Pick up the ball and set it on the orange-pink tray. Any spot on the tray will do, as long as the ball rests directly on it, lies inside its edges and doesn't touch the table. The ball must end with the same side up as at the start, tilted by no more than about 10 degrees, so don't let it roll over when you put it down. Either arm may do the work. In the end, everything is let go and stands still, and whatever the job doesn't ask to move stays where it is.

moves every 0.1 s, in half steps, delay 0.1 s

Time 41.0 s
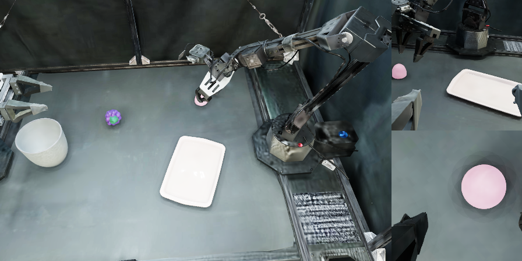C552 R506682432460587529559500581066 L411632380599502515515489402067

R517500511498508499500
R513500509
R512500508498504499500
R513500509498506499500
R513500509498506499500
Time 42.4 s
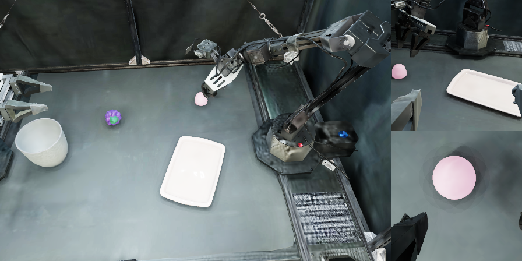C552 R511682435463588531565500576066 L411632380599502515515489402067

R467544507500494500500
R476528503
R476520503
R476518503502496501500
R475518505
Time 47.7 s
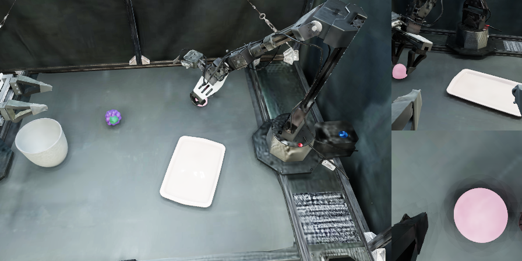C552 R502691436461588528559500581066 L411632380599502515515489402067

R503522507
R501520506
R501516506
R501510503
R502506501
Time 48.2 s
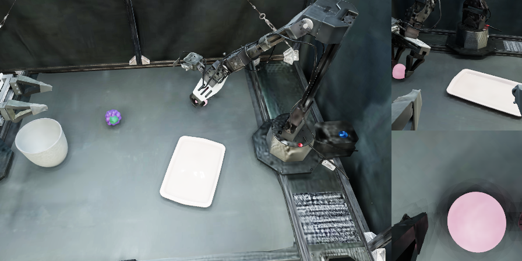C552 R502694437462588529560500580066 L411632380599502515515489402067

R502506501
R502504501
R502506501
R502504501
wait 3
R500500500500500500463
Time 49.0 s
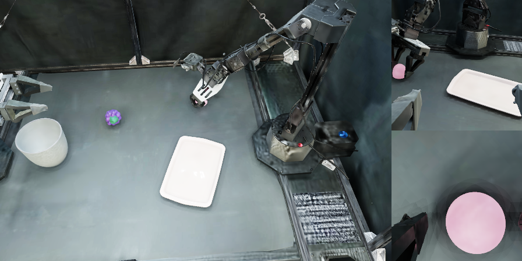C552 R502695437463588529560500580066 L411632380599502515515489402067

R500500500500500500463
R500500500500500500475
R500500500500500500489
R500500500500500500489
R500500500500500500489
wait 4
R501476496
R499450490500498500490
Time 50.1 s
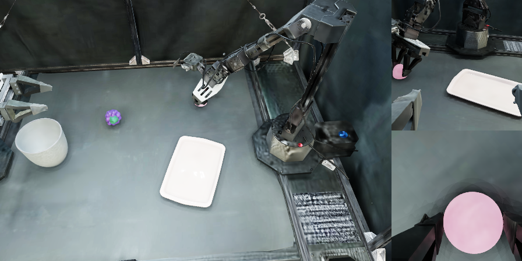C552 R502695437463588528560500580041 L411632380599502515515489402067

R496432478501494503490
R491428467502490504490
R488450475502490504490
R487470487502494504490
R488482499
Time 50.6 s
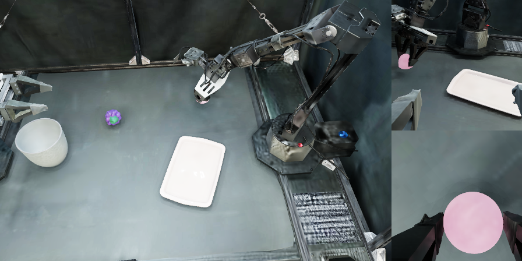C552 R503686432463589526558500582041 L411632380599502515515489402067

R489484502
R489486502
R489486502
R490488501
R494492498
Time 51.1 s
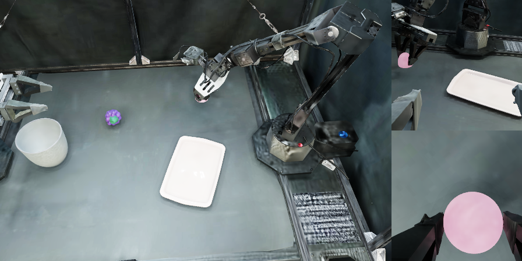C552 R502684432462588527557500582041 L411632380599502515515489402067

R497496501
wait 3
R496500492500496500490
R487502469500488500490
R476502436500476500490
R467504401500464500490
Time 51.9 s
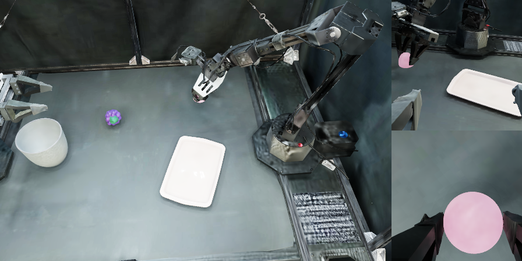C552 R500683430460588525553500585041 L411632380599502515515489402067

R469508374498454499490
R478512353499448497490
R490514342499444497490
R502514338499442497490
R517514348498444499490
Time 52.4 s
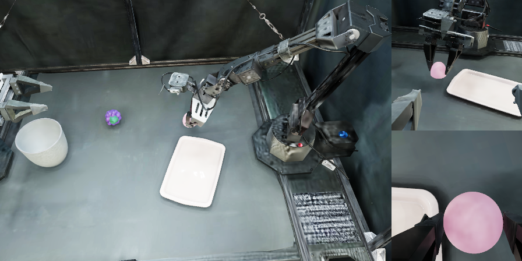C552 R493683401453588509518500598041 L411632380599502515515489402067

R528512365498450499490
R535512386501456498490
R534512412501464498490
R527512446501478498490
R519512479499490497490
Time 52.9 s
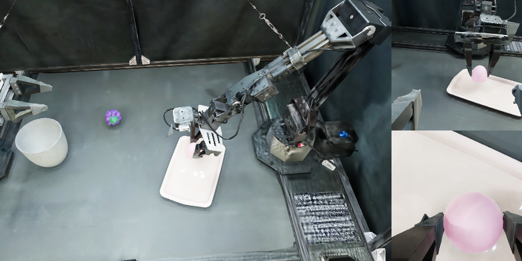C552 R497684373452587491482500598041 L411632380599502515515489402067

R513512494
R509510501
R509510504
R509510504
R509510504
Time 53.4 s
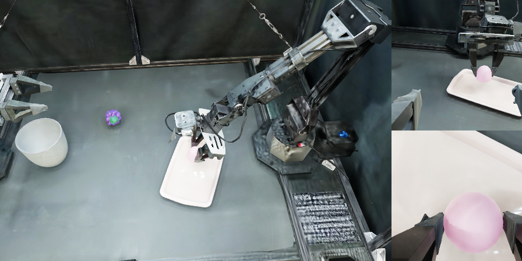C552 R497684372452587490480500598041 L411632380599502515515489402067

R507508504
R503506502
hold
R502504501
hold
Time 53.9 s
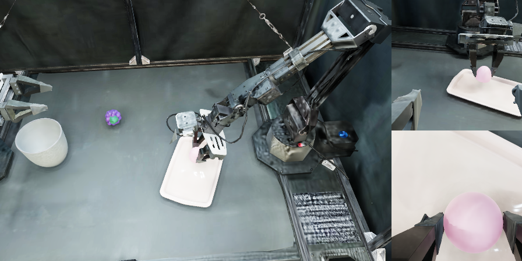C552 R498685372453588490480500598041 L411632380599502515515489402067

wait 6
R500512500
R500524500
R500530500
R500526500
R500522500
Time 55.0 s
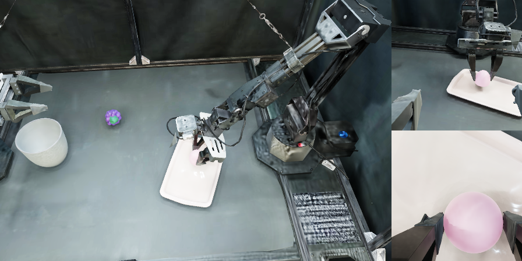C552 R498689372453588490480500598041 L411632380599502515515489402067

R503520499
R503518499
R503518499
R502518501
R502510501
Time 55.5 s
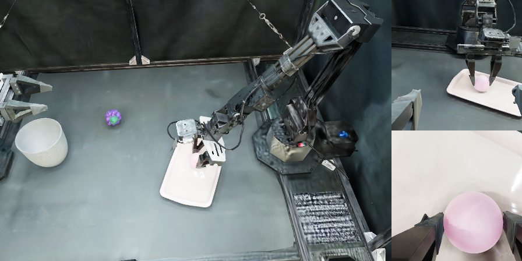C552 R498693372453588490480500598041 L411632380599502515515489402067

R503506499
hold
hold
R504502501
R504502501
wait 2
R504502501
hold
R503502499501500498514
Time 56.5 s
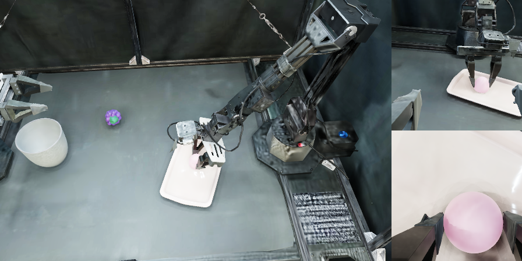C552 R498694372452587490480500598041 L411632380599502515515489402067

R500500500500500500513
R502500501500500500510
R497498498
R497498498
R496496499
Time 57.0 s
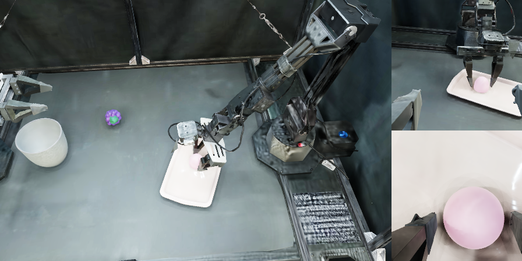C552 R499694373453588491480500598053 L411632380599502515515489402067

R504472501500502500514
R513444502500500500514
R519410503501500503509
R521388504
R512418501
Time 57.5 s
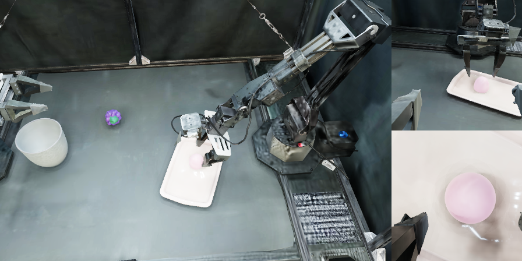C552 R503683374454588491481500598066 L411632380599502515515489402067

R504458498
R495484497
R492488494
R492488494
R492490494
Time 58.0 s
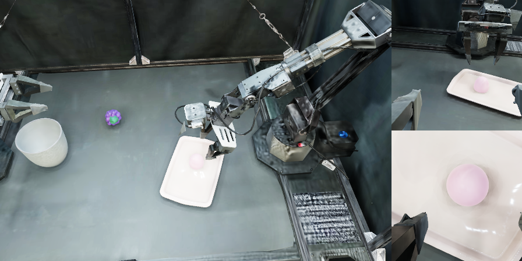C552 R504679374454588492481500598066 L411632380599502515515489402067

R493492496
R494494498
hold
hold
hold
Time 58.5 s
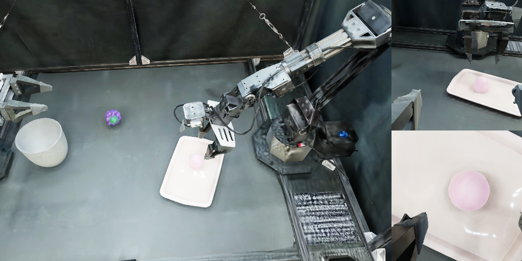C552 R503678374453588491481500598066 L411632380599502515515489402067

hold
hold
hold
hold
hold
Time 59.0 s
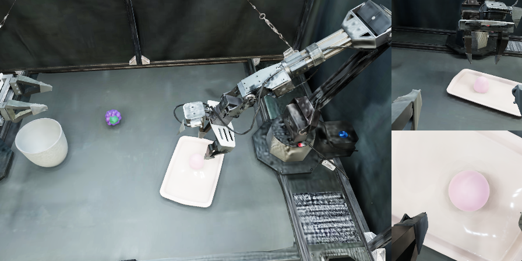C552 R503678374453588491481500598066 L411632380599502515515489402067

hold
hold
hold
hold
hold
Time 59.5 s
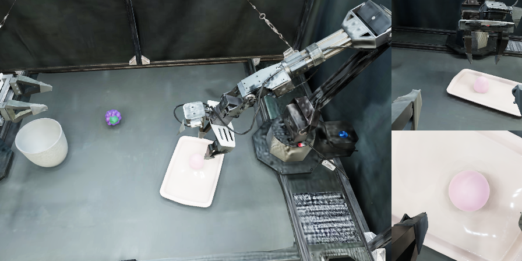C552 R503678374453588491481500598066 L411632380599502515515489402067

done
